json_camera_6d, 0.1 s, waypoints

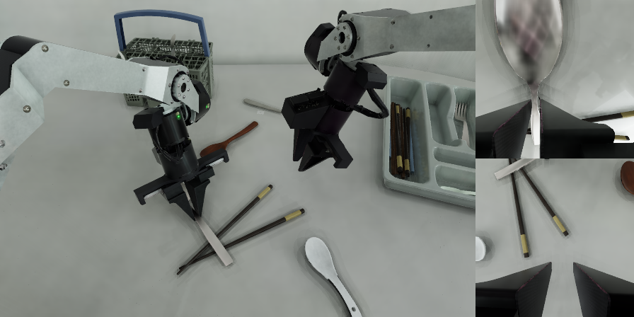R 115 6 547, -28 71 65, -24 -71 66, 26. L -77 98 533, 22 87 45, 81 -42 41, 5. Camera 467, 0 -70 -72
{"right": {"position": [0.115, 0.006, 0.547], "rotation": [-0.930, -0.024, -0.367, -0.244, -0.709, 0.662], "gripper": 0.026}, "left": {"position": [-0.077, 0.098, 0.533], "rotation": [-0.539, -0.275, 0.796, 0.813, -0.419, 0.406], "gripper": 0.005}}

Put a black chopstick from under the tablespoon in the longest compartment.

{"right": {"position": [0.073, 0.023, 0.544], "rotation": [-0.806, 0.190, -0.560, -0.546, -0.603, 0.582], "gripper": 0.026}, "left": {"position": [-0.077, 0.099, 0.534], "rotation": [-0.533, -0.276, 0.799, 0.818, -0.409, 0.404], "gripper": 0.000}}
